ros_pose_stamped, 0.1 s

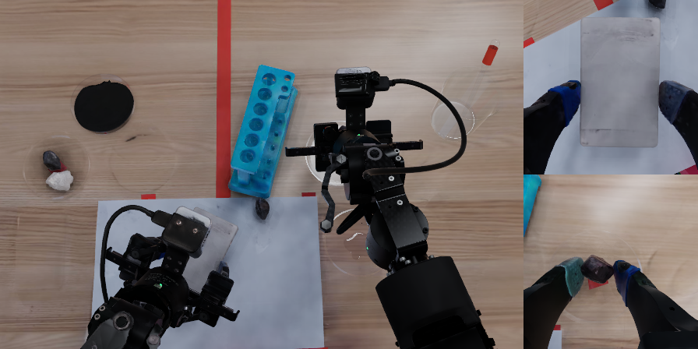R 367 -149 41, 54 0 -84, 3 -100 2, 24. L 205 49 56, 54 -28 -80, -46 -89 0, 62. Camera 45 -27 899, 30 -1 -95, -3 -100 0
right_pose: {position: {x: 0.3669, y: -0.1491, z: 0.0412}, orientation: {x: 0.960, y: 0.016, z: 0.279, w: 0.005}}
right_gripper: {position: 0.0245}
left_pose: {position: {x: 0.2048, y: 0.0494, z: 0.0559}, orientation: {x: 0.921, y: -0.225, z: 0.309, w: 0.075}}
left_gripper: {position: 0.0619}

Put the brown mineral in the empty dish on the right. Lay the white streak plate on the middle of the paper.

right_pose: {position: {x: 0.3694, y: -0.1493, z: 0.0263}, orientation: {x: 0.960, y: 0.013, z: 0.280, w: 0.003}}
right_gripper: {position: 0.0000}
left_pose: {position: {x: 0.1900, y: 0.0397, z: 0.0319}, orientation: {x: 0.912, y: -0.263, z: 0.302, w: 0.089}}
left_gripper: {position: 0.0205}
